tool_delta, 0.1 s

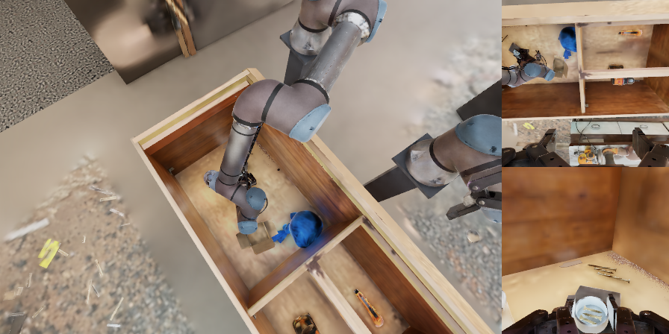R -54 1107 363, -14 43 89, 99 0 15, 41. L 295 335 8, -39 89 -26, 55 0 -83, 88. Camera 1145, 0 94 33, 100 0 0

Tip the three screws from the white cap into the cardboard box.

R500499500500500500460
